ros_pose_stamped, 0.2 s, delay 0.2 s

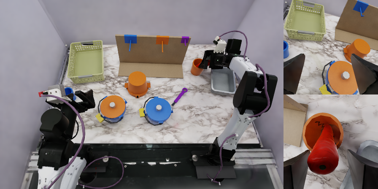R 506 -347 104, 68 28 -68, 18 -96 -22, 71. L 218 293 277, 100 2 -8, 4 -96 28, 89. Camera -109 44 852, 49 -1 -87, -1 -100 0
right_pose: {position: {x: 0.5060, y: -0.3465, z: 0.1040}, orientation: {x: -0.916, y: -0.042, z: -0.375, w: 0.134}}
right_gripper: {position: 0.0706}
left_pose: {position: {x: 0.2182, y: 0.2934, z: 0.2770}, orientation: {x: 0.725, y: 0.113, z: 0.674, w: 0.092}}
left_gripper: {position: 0.0888}

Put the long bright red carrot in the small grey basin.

right_pose: {position: {x: 0.5080, y: -0.3423, z: 0.1024}, orientation: {x: -0.916, y: -0.034, z: -0.381, w: 0.121}}
right_gripper: {position: 0.0701}
left_pose: {position: {x: 0.2182, y: 0.2934, z: 0.2771}, orientation: {x: 0.725, y: 0.113, z: 0.674, w: 0.092}}
